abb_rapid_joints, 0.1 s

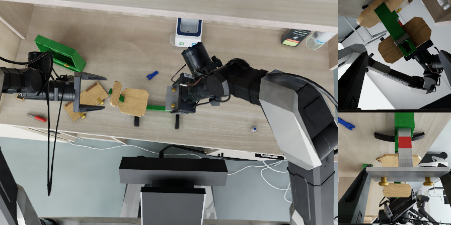R joints 37 125 -94 26 12 128, 357 -13 150, 3 50 -86, -100 5 -1, 76. L joints 3 121 -66 15 -68 -57, 366 202 159, 8 -92 -38, 81 -17 57, 82. Camera 152 -2 830, 23 0 -97, 2 -100 0
T_ROB_R: MoveAbsJ [37.4,125.5,-94.4,26.4,12.4,128.4], vmax, fine, tool0;
T_ROB_R: g_MoveTo 75.7;
T_ROB_L: MoveAbsJ [2.7,120.7,-65.7,14.6,-68.5,-57.2], vmax, fine, tool0;
T_ROB_L: g_MoveTo 82.5;

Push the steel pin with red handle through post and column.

T_ROB_R: MoveAbsJ [37.1,126.3,-93.8,25.2,12.8,128.2], vmax, fine, tool0;
T_ROB_R: g_MoveTo 34.8;
T_ROB_L: g_MoveTo 81.1;
